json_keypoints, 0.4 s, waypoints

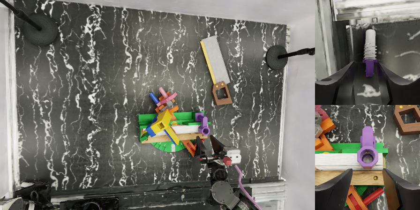R 297 -117 109, 89 4 -45, 5 -100 0, 50. L 104 491 32, 4 70 -72, 100 -9 -3, 35. Camera 458 179 723, -6 -18 -98, 2 -98 18
{"right": {"points": [190.0, -122.0, 162.5, 295.7, -81.9, 109.1, 299.0, -151.9, 109.0]}, "left": {"points": [98.9, 407.9, 118.2, 131.2, 489.0, 31.4, 76.5, 494.0, 33.1]}}

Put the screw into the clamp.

{"right": {"points": [190.0, -122.0, 162.5, 295.7, -82.2, 109.0, 298.9, -151.8, 109.0]}, "left": {"points": [101.4, 408.7, 118.4, 137.8, 486.9, 30.5, 82.2, 493.3, 31.0]}}
